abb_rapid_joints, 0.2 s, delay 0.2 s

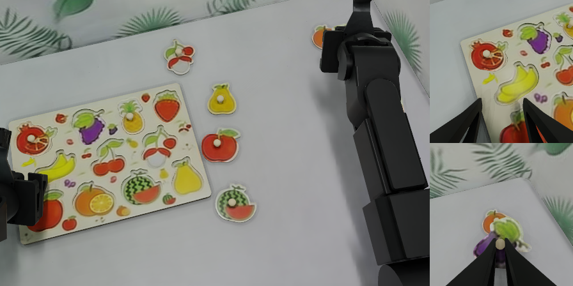R joints -28 4 -6 -72 0 -11 47, 608 -319 69, 76 -24 -60, -31 -95 -1, 10. L joints 25 -35 -36 83 43 -1 -43, 525 236 28, 64 -28 -72, -41 -91 0, 49. Camera 118 59 759, 46 -14 -88, -29 -96 0
T_ROB_R: MoveAbsJ [-28.3,4.5,-6.2,-71.5,0.4,-10.7,47.4], vmax, fine, tool0;
T_ROB_R: g_MoveTo 10.4;
T_ROB_L: MoveAbsJ [25.1,-35.5,-35.6,82.5,42.7,-0.7,-42.6], vmax, fine, tool0;
T_ROB_L: g_MoveTo 49.1;

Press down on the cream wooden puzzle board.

T_ROB_R: MoveAbsJ [-26.3,3.3,-1.4,-74.7,-0.7,-5.4,48.8], vmax, fine, tool0;
T_ROB_R: g_MoveTo 0.0;
T_ROB_L: g_MoveTo 50.0;
